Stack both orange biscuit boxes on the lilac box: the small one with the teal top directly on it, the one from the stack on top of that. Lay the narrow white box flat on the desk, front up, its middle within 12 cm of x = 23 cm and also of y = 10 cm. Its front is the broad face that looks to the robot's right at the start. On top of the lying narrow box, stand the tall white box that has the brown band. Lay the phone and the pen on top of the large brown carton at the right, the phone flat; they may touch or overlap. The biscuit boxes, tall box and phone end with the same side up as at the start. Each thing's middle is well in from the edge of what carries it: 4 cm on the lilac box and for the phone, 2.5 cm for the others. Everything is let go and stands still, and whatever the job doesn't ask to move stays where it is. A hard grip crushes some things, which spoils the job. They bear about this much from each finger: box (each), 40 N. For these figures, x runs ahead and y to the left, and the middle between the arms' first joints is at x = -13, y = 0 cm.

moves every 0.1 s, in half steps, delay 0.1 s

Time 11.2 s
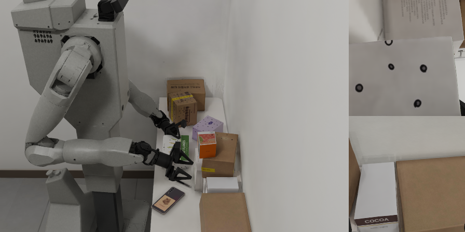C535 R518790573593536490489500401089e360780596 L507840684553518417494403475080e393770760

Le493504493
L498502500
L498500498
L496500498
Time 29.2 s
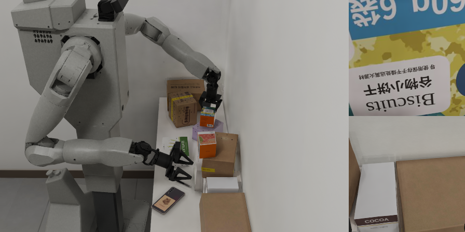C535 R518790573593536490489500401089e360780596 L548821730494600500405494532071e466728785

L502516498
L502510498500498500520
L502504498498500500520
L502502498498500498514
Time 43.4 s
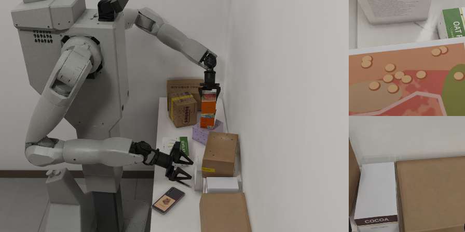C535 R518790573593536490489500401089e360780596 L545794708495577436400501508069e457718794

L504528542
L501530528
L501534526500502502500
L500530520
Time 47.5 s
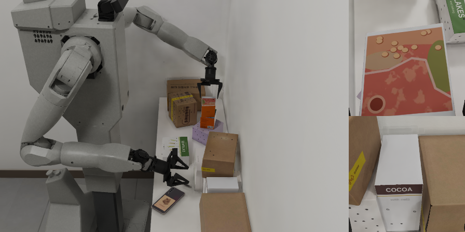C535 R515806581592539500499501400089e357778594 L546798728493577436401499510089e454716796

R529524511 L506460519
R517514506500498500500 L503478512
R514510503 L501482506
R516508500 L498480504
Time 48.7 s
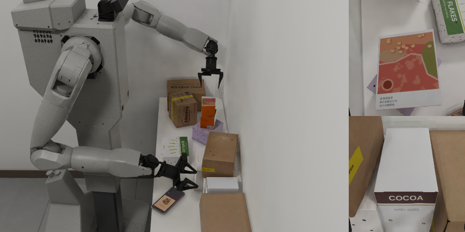C535 R524812583592539502502501400089e366783593 L547786733494577436401500510089e452710798

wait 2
R520508502500498500500
R540518502498496502500
R552520501
R554514499
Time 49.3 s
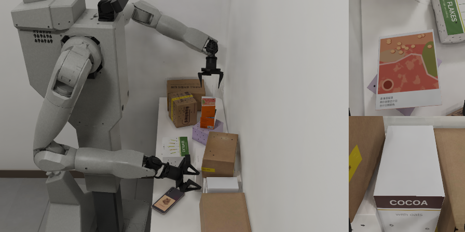C535 R529815584592540503503501400089e370784592 L547785733493577436401500510089e452710798

R544514500
R536514502
R530510501
R528510499
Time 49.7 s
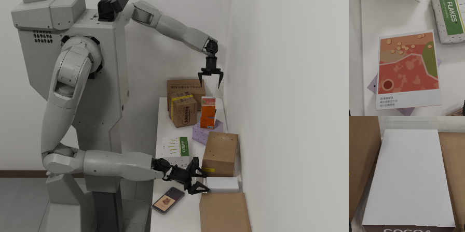C535 R537818584591540503504500400089e379787592 L547785733493577436401500510089e452710798

R528508501
R526508501
R516504500500500498493
R506500499500500498493
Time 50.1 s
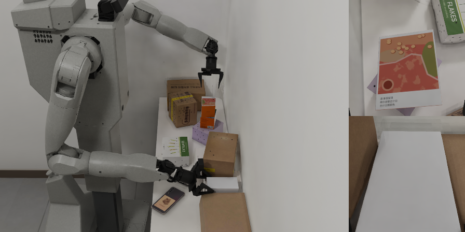C535 R542820584592540503504500400088e383788592 L547785733493577436401500510089e452710798

R500500500500500500486
R500500500500500500486
R498500502500500500486
R498500500500500500486
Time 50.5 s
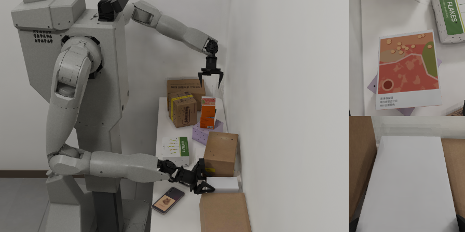C535 R542820584592539503504500400069e384788591 L547785733493577436401500510089e452710798

R500500500500500500486
R500500500502500500486
R500500500502500500493
R500500500500500500493
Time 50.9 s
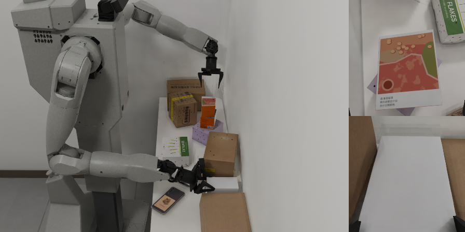C535 R542820584592539503504500400065e384788591 L547785733493577436401500510089e452710798

R496486502500500500493
R492472501
R490462501
R492454501
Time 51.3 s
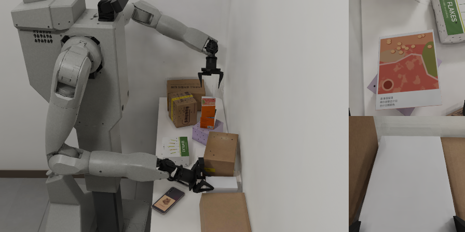C535 R541818584591541503504500400065e383788592 L547785733493577436401500510089e452710798

R496468500
R500480500
R502492500
R502492500
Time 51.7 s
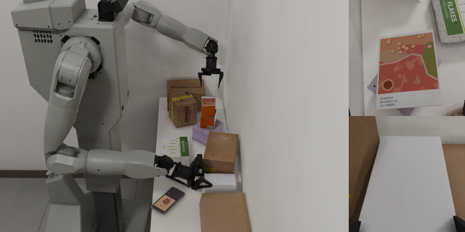C535 R540815584591541503504500400065e381787592 L547785733493577436401500510089e452710798

R502492500
R502492500
R502492500
R502494500
R502496502
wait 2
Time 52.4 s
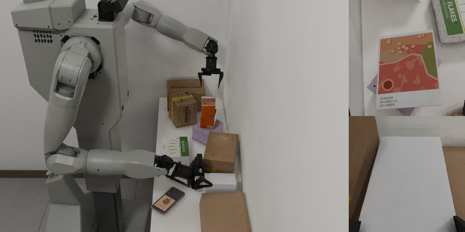C535 R540814584591540503504500400065e381787592 L547785733493577436401500510089e452710798

hold
R472490501
R444482500
R446486501
R438498502
R434492501
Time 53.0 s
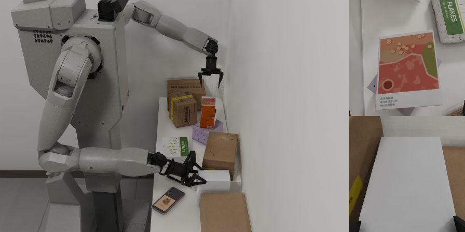C535 R532810584592539503503500400065e373785592 L547785733493577436401500510089e452710798

R436482503
R430488501
R426490500
R432486501
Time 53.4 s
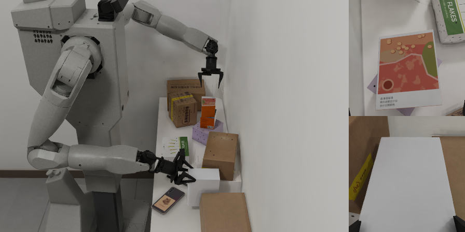C535 R520807584592539503504500400065e362781592 L547785733493577436401500510089e452710798

R432488503500492502490
R426490506500484504490
R420486508500480502490
R447492509500486502490
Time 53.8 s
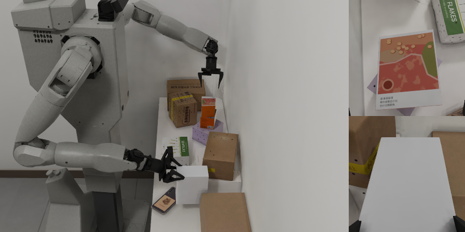C535 R508802584592539509509500400065e350774589 L547785733493577436401500510089e452710798

R452498527500480502490
R454490539498472502490
R459484534498474500490
R468492541498476502490
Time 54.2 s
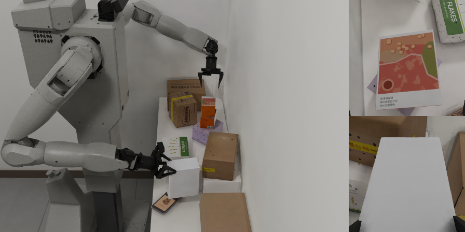C535 R498800590589539524525501403065e342768581 L547785733493577436401500510089e452710798

R476494559500474502490
R482486564500474500490
R490486557498476500490
R494492561498474500490
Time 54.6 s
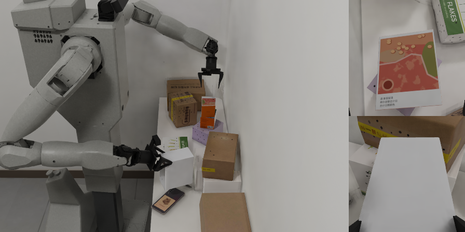C535 R494798602583540539542502409065e340765574 L547785733493577436401500510089e452710798

R495490571498472500490
R501486570498474500490
R503488568498476500490
R505488570498476498490
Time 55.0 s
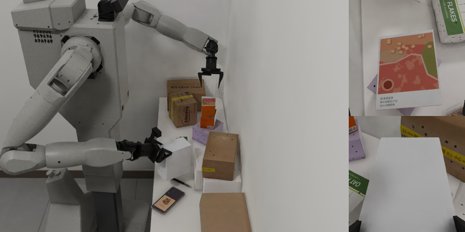C535 R492796616574540553558502418065e345767568 L547785733493577436401500510089e452710798

R506494544498484498490
R506494544498484500490
R507498554498482500490
R508496574500476500490
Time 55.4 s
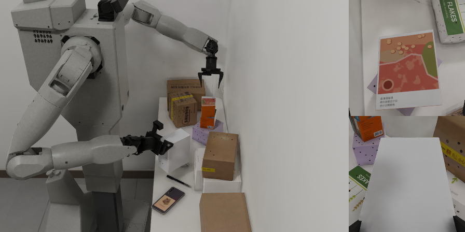C535 R493794628567540563568501427065e351770564 L547785733493577436401500510089e452710798

R511496547500484500490
R514498543498484500490
R513500553496482500490
R510498575498476500490
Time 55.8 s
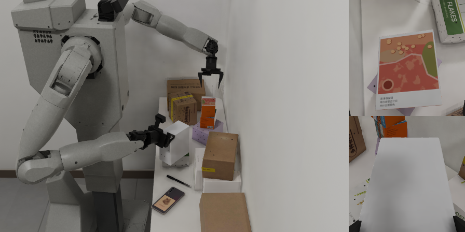C535 R493792640557539572578501438065e360775563 L547785733493577436401500510089e452710798

R515496545498486498490
R517498545500486500490
R516504555498482500490
R510506575500476502490
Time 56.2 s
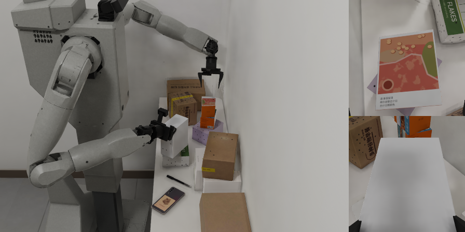C535 R494792652547540579586501449065e370779563 L547785733493577436401500510089e452710798

R519500546500484498490
R521508532498488498490
R513522531498486500490
R506526536500486502490
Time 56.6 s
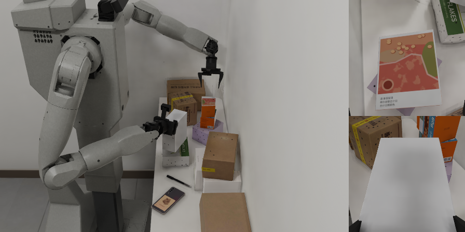C535 R496793662536539584592500461065e381783564 L547785733493577436401500510089e452710798

R511520527500490500490
R510512521500492500490
R507508511
R504512504
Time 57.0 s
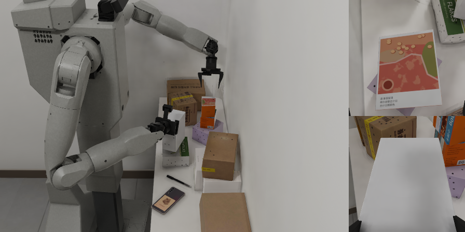C535 R497796667529540587595501468065e387784565 L547785733493577436401500510089e452710798

R502516502
R502522502
R500522502
R500520502500498500490
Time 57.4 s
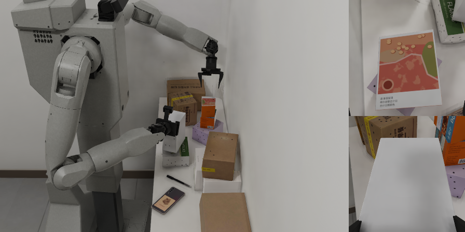C535 R497798668529540587595501468065e387785565 L547785733493577436401500510089e452710798

R500516500
R500512500498500502525
R502506500498502502525
R500504500498502500519
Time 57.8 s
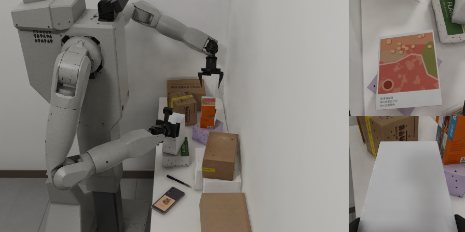C535 R497800668528539588595500469078e388785566 L547785733493577436401500510089e452710798

R500506498
R500508498
R502508498
R502504498
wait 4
R492492477
R485484455
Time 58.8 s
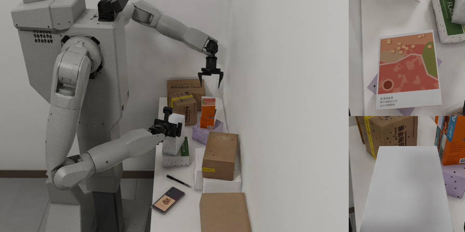C535 R497800668529539587595500469088e387784565 L547785733493577436401500510089e452710798

R477478434496496502500
R473480430494492505500
R479486456496494502500
R488498463486486503493
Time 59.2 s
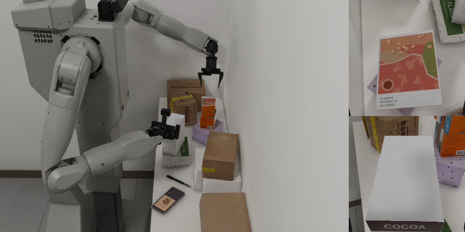C535 R494796656527541587596500471088e386781556 L547785733493577436401500510089e452710798

R486506465479474506493
R502506458472468503486
R523506451470472497486
R517512466472470499486
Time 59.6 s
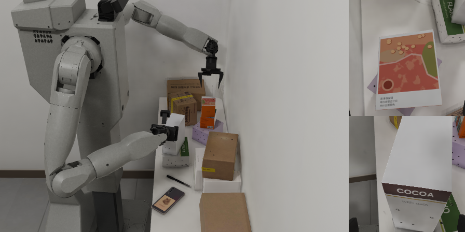C535 R491797650510554583599501487074e394778546 L547785733493577436401500510089e452710798

R511516473472470501486
R515516472472470499486
R517516472471470495486
R523514471473472493486
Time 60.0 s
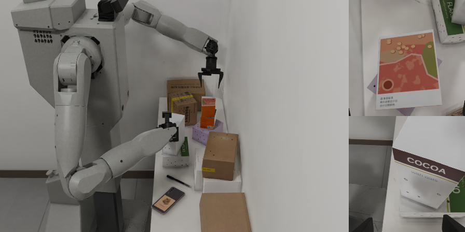C535 R491802646492569572600502509052e411775539 L547785733493577436401500510089e452710798

R521514474473470493491
R518516478473470493500
R520516478473470491500
R522516478475470489500
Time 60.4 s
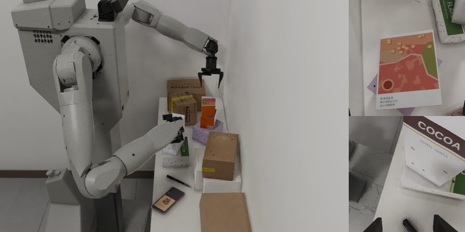C535 R493806642482582554596502530040e425771536 L547785733493577436401500510089e452710798

R520516480475470487500
R520516480476470486500
R518518482476470486500
R518520484476470484500e561470492
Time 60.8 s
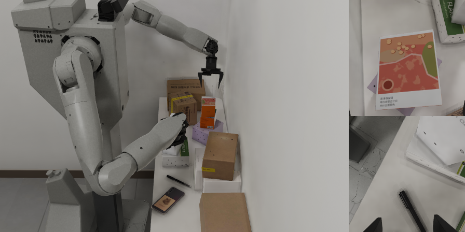C535 R495811637480592534587501549040e437767535 L547785733493577436401500510089e452710798

R517520486478470484500e561466492
R520520482478468482500
R528522477478470478500
R522526482480470480500
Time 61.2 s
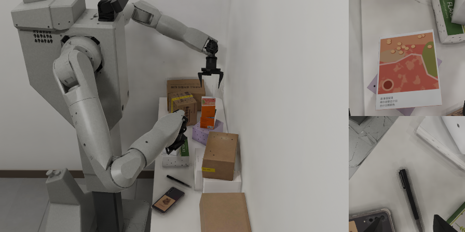C535 R497816635486598516575500566040e446762535 L547785733493577436401500510089e452710798

R511532487482470482500e536478498
R509542491484472482500e530480499
R515540490488476483500
R523532490490484485500
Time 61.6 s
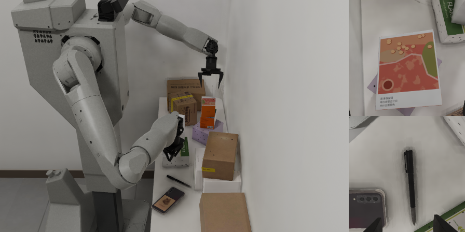C535 R498825632497600502560501580040e451759534 L547785733493577436401500510089e452710798

R510520495495490492500
R500520502
R500520502
R502522500e508498503
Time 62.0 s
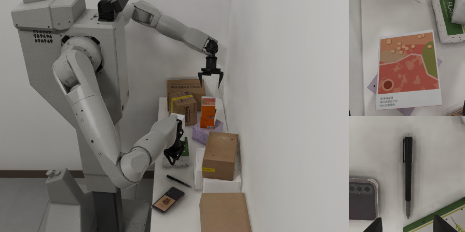C535 R500829631502600499555500583040e452759535 L547785733493577436401500510089e452710798

R500518500e508496501
R498516500498498500500
R506510499
R504512502
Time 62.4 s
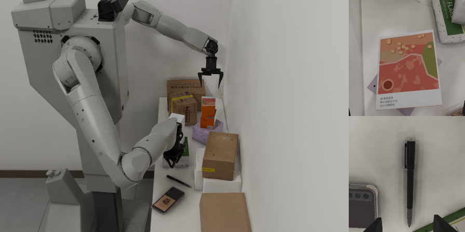C535 R500833631502600498555500584040e452759535 L547785733493577436401500510089e452710798

R502514500
R500508500
hold
hold
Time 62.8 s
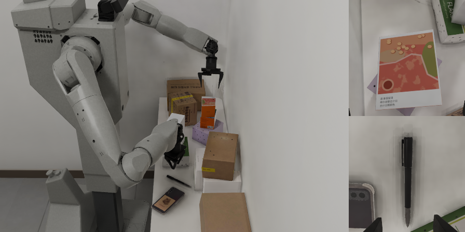C535 R501834631503600498555500584040e453759536 L547785733493577436401500510089e452710798

hold
R508520497
R517540490500500498500
R522558484
R516562482
R509562489
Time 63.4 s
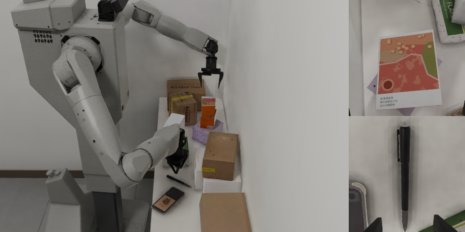C535 R505842629504600498555499584040e452761537 L547785733493577436401500510089e452710798

R504558498
R500552500
R498548500
R498538500
